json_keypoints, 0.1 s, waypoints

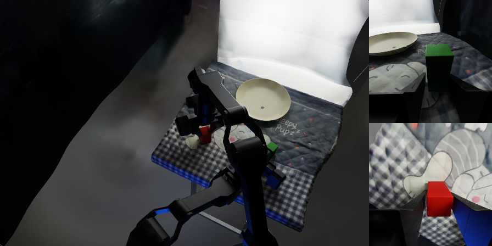R 425 -245 48, -3 0 -100, 2 -100 0, 37. L 303 -424 23, 46 -84 -30, -88 -48 0, 33. Camera -123 -13 959, 55 -16 -82, -28 -96 0
{"right": {"points": [428.6, -244.6, 167.5, 424.8, -216.1, 47.6, 426.0, -273.1, 47.5]}, "left": {"points": [248.2, -323.4, 58.3, 280.1, -436.5, 22.5, 326.6, -411.0, 22.7]}}

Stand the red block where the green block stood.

{"right": {"points": [428.8, -243.9, 168.5, 424.5, -197.9, 48.6, 426.4, -289.9, 48.6]}, "left": {"points": [248.3, -323.4, 59.2, 263.3, -445.7, 22.8, 343.9, -401.3, 23.0]}}
